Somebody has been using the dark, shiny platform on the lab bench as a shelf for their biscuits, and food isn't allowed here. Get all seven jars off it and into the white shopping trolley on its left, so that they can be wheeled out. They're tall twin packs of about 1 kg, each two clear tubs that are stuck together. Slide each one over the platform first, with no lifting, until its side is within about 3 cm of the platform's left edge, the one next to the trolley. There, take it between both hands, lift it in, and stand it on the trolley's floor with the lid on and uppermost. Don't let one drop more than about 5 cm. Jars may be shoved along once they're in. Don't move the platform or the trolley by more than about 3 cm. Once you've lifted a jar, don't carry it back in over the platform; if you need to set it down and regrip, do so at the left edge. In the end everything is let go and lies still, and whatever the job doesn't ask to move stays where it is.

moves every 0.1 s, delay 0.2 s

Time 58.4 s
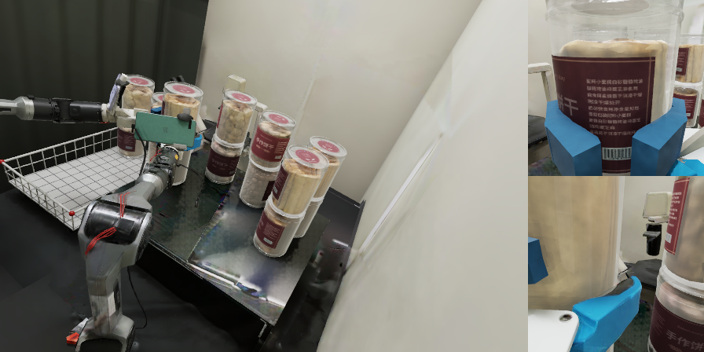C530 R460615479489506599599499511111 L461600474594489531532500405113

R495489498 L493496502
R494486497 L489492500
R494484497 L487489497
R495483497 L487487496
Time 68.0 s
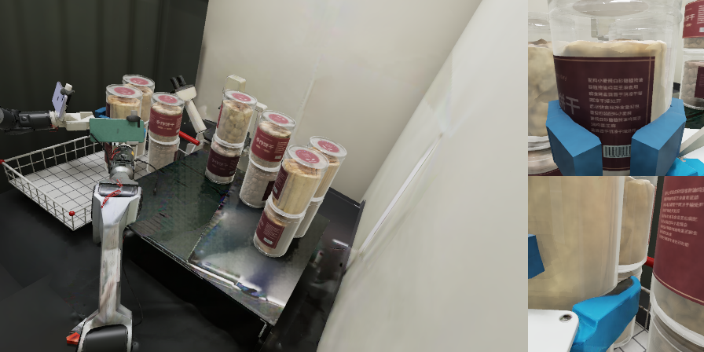C530 R405643510461503592592500539111 L407628506582488555556501417111

R496505496 L500495501
R495505496 L500491501499500497500
R495506496 L500491501499500497500
R496504492498500502500 L498490500499498497500
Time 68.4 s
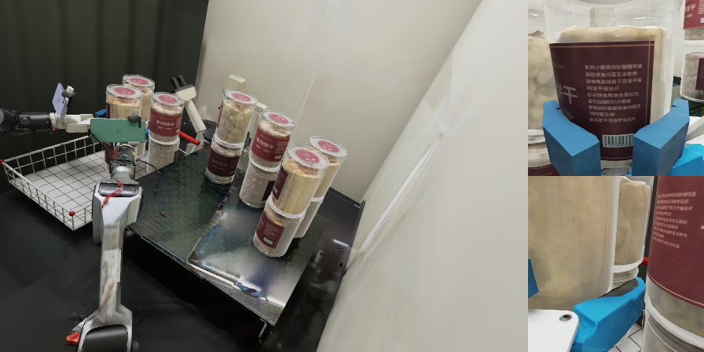C530 R406642510462503593593499538120 L407631506583491556556502417119

R497501489498501503500 L497490498499496498500
R501496477496504505500 L494488493499493499500
R505493466495506506500 L491486488499490500500
R502493472496504505500 L493488490500492499500
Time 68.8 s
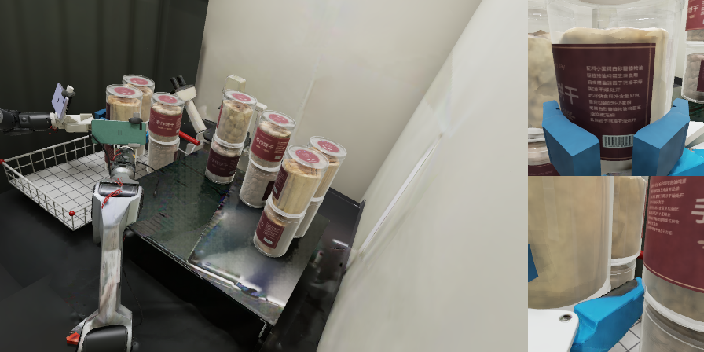C530 R409643506466506594594504534120 L406630505580492559560500420119

R507491473498504501500 L494487487500492500500
R513492472499504497500 L494487484500492500500
R519492469499505495500 L494486480499491501500
R525490472500505495500 L495484477499492500500
